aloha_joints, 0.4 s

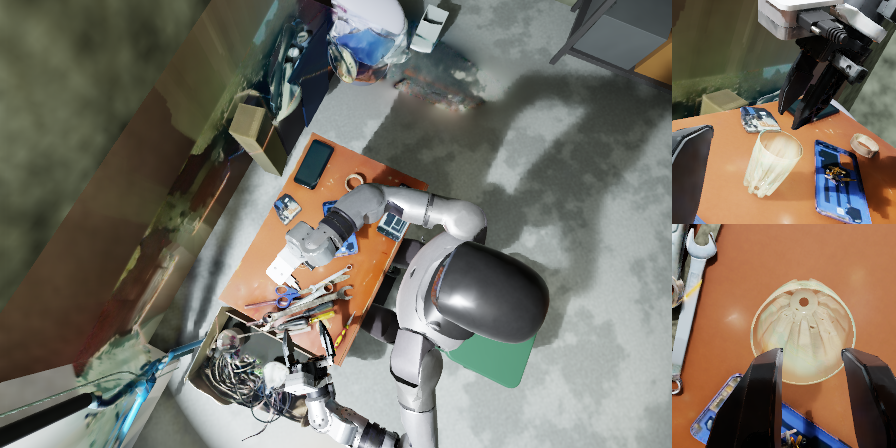R joints -95 -5 59 25 20 90 54, 291 54 118, 6 15 -99, 97 -25 2, 22. L joints 40 61 26 -20 -79 -1 -54, 201 193 191, 65 -76 -1, -71 -62 34, 77. Camera 173 94 933, 9 -19 -98, -90 -44 0
[0.704, 1.065, 0.457, -0.349, -1.375, -0.010, -0.940, 0.95, -1.650, -0.093, 1.026, 0.429, 0.353, 1.578, 0.942, 0.28]

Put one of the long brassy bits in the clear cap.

[0.704, 1.065, 0.457, -0.349, -1.375, -0.010, -0.940, 0.96, -1.671, -0.106, 1.037, 0.438, 0.472, 1.582, 0.867, 0.15]
